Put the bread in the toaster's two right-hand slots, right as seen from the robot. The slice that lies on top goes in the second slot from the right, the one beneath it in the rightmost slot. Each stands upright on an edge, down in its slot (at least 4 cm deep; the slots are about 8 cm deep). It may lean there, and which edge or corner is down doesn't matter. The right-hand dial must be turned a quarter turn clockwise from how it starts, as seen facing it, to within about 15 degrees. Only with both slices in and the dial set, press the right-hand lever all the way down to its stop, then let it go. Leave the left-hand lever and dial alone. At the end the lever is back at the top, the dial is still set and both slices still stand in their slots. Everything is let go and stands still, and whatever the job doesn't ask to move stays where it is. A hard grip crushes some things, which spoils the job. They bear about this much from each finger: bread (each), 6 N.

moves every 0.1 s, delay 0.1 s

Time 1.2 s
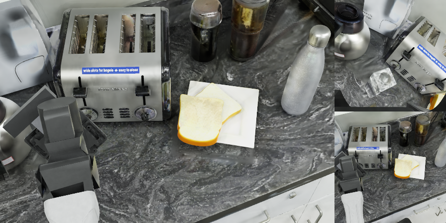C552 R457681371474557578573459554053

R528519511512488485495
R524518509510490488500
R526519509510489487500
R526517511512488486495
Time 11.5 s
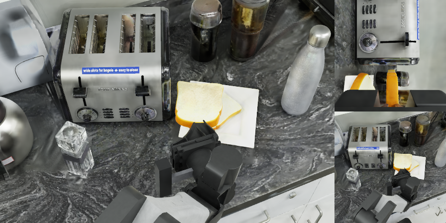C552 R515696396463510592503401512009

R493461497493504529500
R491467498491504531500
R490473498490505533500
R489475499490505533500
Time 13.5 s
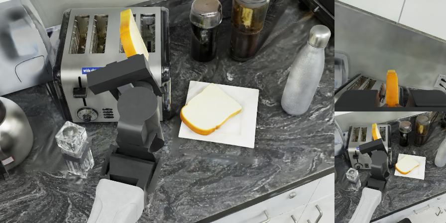C552 R482649396481487597596474515009

R495501502495507515500
R495500502496506514500
R492498502497505513500
R491497502497504512500
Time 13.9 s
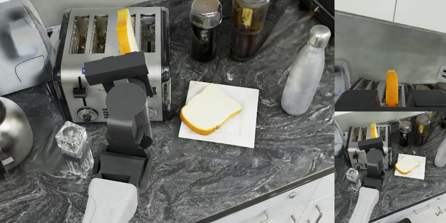C552 R480649397487488598598487512009

R493497501497504511500
R493497501497504510500
R493498502497504510500
R494500502497504509500
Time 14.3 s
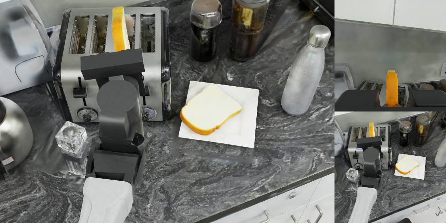C552 R477648397489488599599494511009

R497500501498504507500
R499502501498504506500
R500502501498503505500
R500502501498503504500
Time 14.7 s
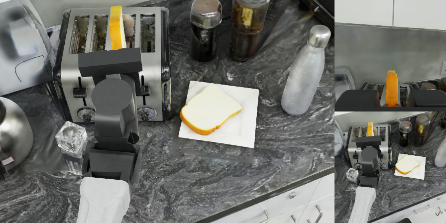C552 R476647398491488599600497509009

R499502501498502503500
R499502501498502503500
R499501501498502503500
hold
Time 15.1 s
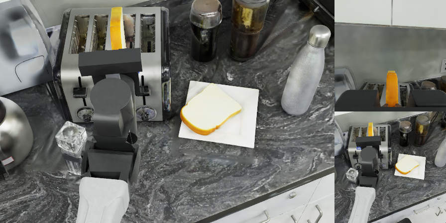C552 R475648398492489599600499508009

hold
hold
R500502500
hold
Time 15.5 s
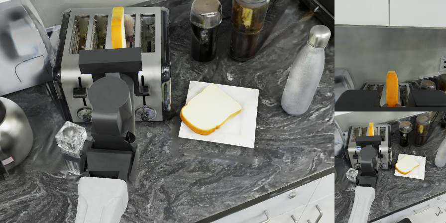C552 R476647398494489599600501506009

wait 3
R499502507
R499502513
R499503527501500499500
R499506540502501499500
R499507548503502499500
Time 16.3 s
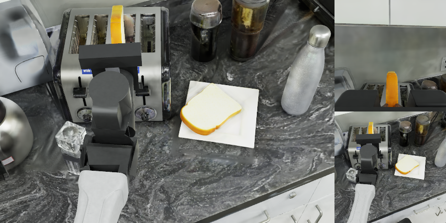C552 R475648402493490599600501507009

R499504550505503499500
R501496534506503499500
R502491533508503498500
R502489536508503498500
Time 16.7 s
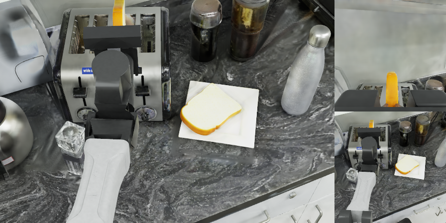C552 R475653415494493600600502506009

R502489532508502498500
R501498535506502498500
R501503537504503497500
R501506536503503497500
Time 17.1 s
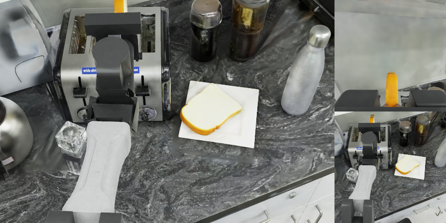C552 R475652425496489599600502504009

R501512529500502497500
R502519517497502497500
R503521512496502497500
R502525511494501496500
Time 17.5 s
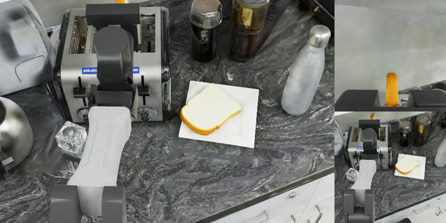C552 R475655432497490599600501503009

R500531512492501494500
R500529512492501495500
R499531511491501494500
R500529510492501494500
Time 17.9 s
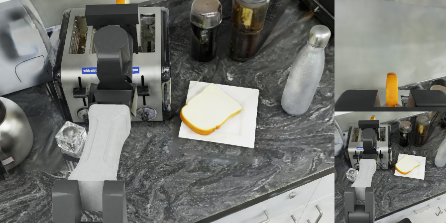C552 R474659434498494600600499502009

R500527509492501493500
R501525508494501494500
R501523507494501495500
R501523506494501495500
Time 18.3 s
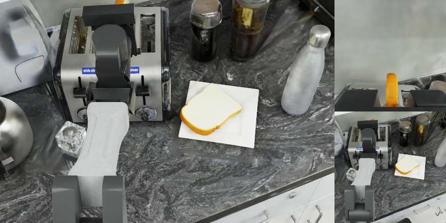C552 R474663435498499600600496502009

R501524506494501495500
R501524506494500495500
R501524506494500495500
R501521506495500495500
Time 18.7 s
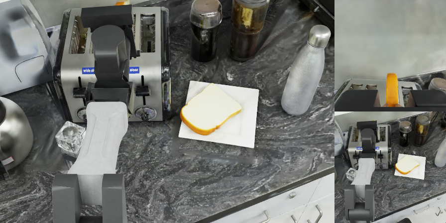C552 R473666435498503600600494502009

R501519506496500496533
R501516505496500497533
R501515505497501497521
R502514505497501497500
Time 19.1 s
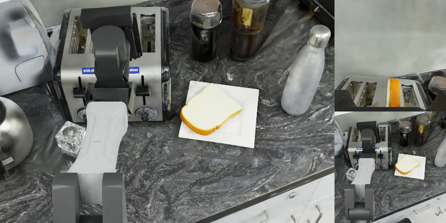C552 R473667435498504600600493502043

R502514505497500497500
R502513504497500498500
R501509503
R501504501
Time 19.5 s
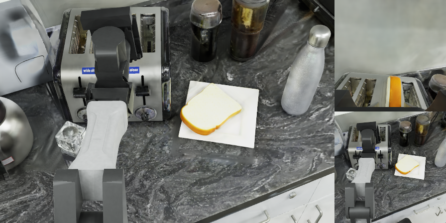C552 R473670436498506600600491502043

hold
R501498500
R501498500
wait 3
R500499495
R500499491
R501499478
R502500465
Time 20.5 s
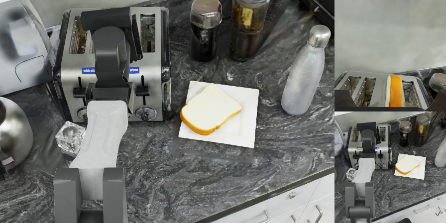C552 R473672436498508600600491502043

R503498452
R503488448503500500500
R502484460505500500500
R510485468503502502494
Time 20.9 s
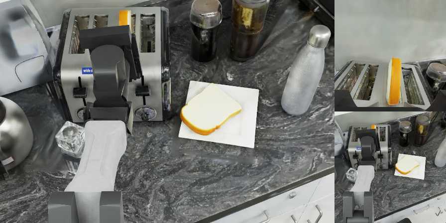C552 R473674424498511599600491503043

R519491474499503503494
R533498482494506505487
R543502489491508508489
R538502494491507509495
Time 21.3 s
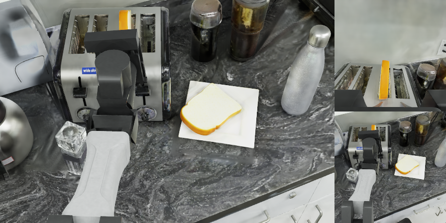C552 R481670418504511599600492497023

R533501502491506510493
R531507508490506510486
R531518511488506511500
R534527511486506511500
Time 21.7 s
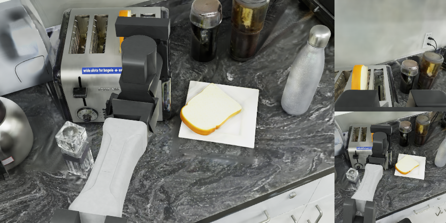C552 R494666419514516598599497486011

R533530511486506512495
R531528512487506512500
R528529513488506512494
R527531513489506511500
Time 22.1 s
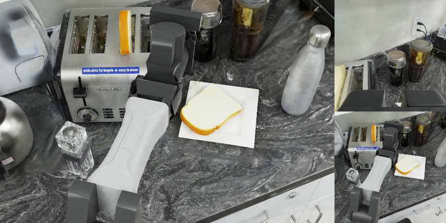C552 R506672423521527594598503478002

R526532513490506511500
R526535513490507511500
R526536514490507511500
R525535515491507510500
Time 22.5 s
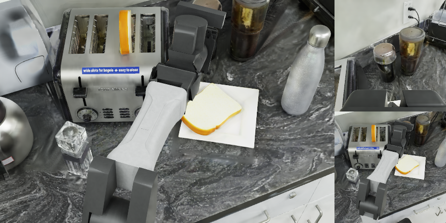C552 R517681430525538589595508469000

R524537515491507510500
R523539514491508510500
R522538513492508509500
R520537510492507508500
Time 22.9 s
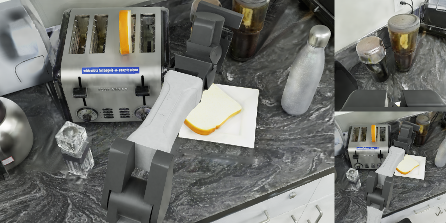C552 R524689435527546585592512464000

R517534508493507507500
R515529506495506506500
R512523504496506505500
R510520502497505504500
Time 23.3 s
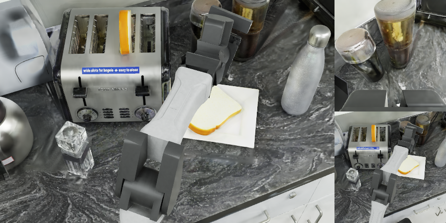C552 R529699440528552581590515459000

R509517502498504503500
R508516501499504502500
R508515501499503502500
R508515502499503502500
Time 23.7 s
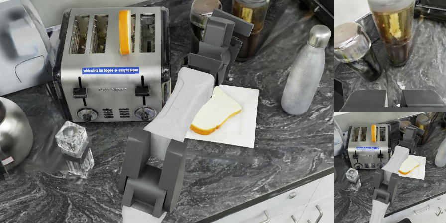C552 R530704441529555579589515457000

R509515503500503502500
R509514504500503502500
R508510503501503502500
R507505503502503501500
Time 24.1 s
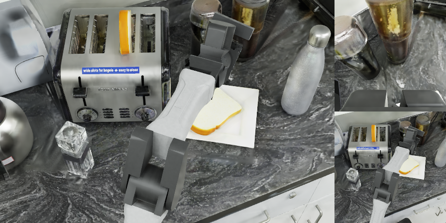C552 R530708441528557578589515457000

R507502502502503501500
R507501502502503501500
R507501502502503501500
R507501502502503501500
R506501502502503501500
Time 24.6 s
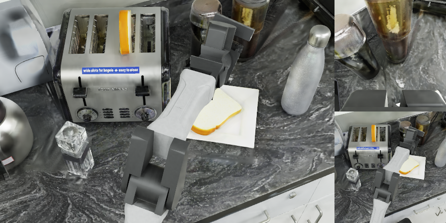C552 R531708441528557577588516456000

R505501502
R503502502
R500502501
R499502500
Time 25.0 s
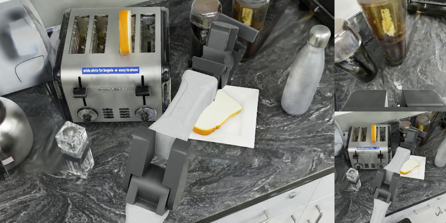C552 R532708442530556578587517454000

hold
hold
R499502499
R499502499
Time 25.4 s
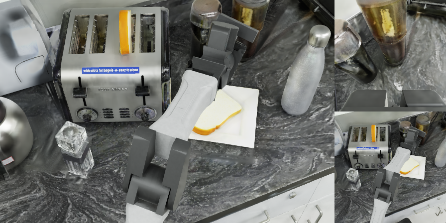C552 R533708442530555578587517454000

R499502499
R499502499
R499502499
R499508499498499500500
R499514499497499501500
R499523499496499501500
R499531499494499502500
R499534499494499502500
R499534499494499502500
R498526498495499502500
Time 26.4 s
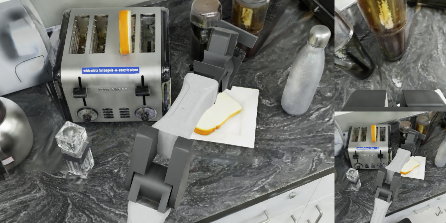C552 R533715442529559575587517453000

R497519498496499501500
R494512493496499501500
R492511488495499501500
R491510483495499502500
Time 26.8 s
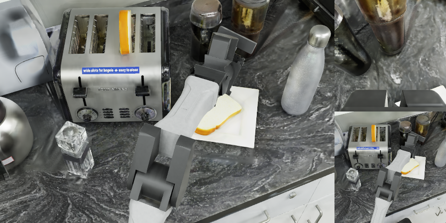C552 R532721441528562573587516453000

R490503480495499502500
R487503473493499502500
R486506468490499503500
R485505467490499503500
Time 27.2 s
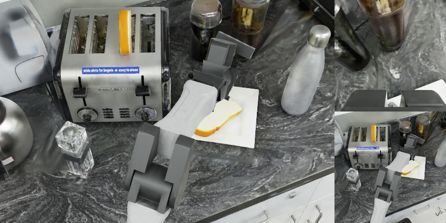C552 R531722439528562573587516453000

R485503466490499504500
R485502465490499504500
R485501465490499503500
R487497470492499503500
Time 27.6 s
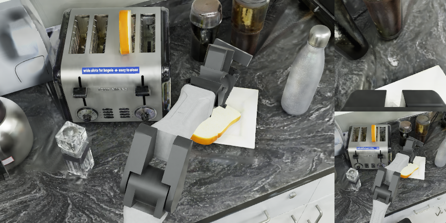C552 R529724433527566570586516452000

R489493475494499502500
R491486481496499501500
R493479486498499500500
R494466488501499499500
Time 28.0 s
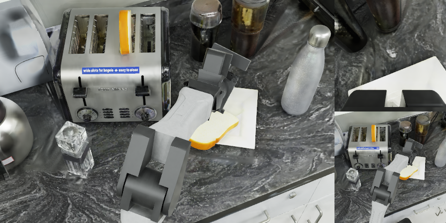C552 R527725429526568568586515451000

R494454489504499498500
R495456490504499498500
R495462492504499498500
R495473492
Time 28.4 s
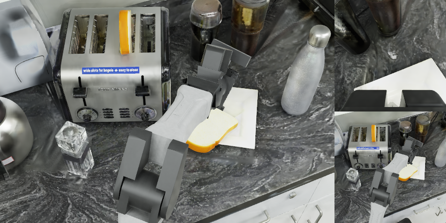C552 R527719428527566570586516452000

R495482492
R495484492
R496483493
R496483494
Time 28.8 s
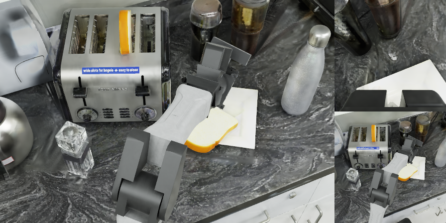C552 R527717427527566570586516452000

R497485497
R498492498
hold
R499506499
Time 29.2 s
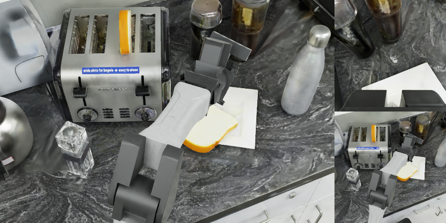C552 R526712427528564572586516452000

R499507499
R500506500
R501505500
R500504501
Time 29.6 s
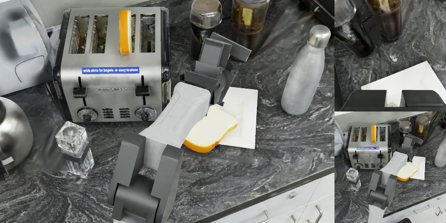C552 R526712426528565571586516452000

R500504501
R500504501
R500503501
R500503501
R499500499500498499514
R499497496500497497506
R496488491501493491508
R495475487503489486500
R497460486507486481511
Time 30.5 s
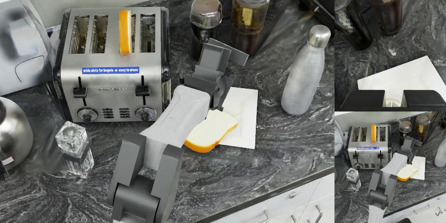C552 R525716424527568569588513454001

R499446490512484477500
R501447493514482476508
R502455493514481475500
R503466493512481476508
